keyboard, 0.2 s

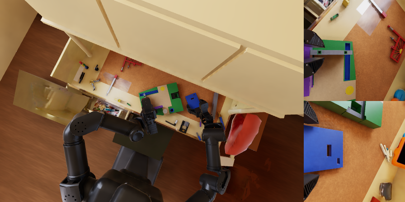R 316 1123 126, -24 71 66, 94 0 35, 94. L -27 990 80, -12 87 47, 97 1 23, 21. Camera 1126, 0 99 12, 100 0 0

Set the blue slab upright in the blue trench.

R> f1 w2 x1
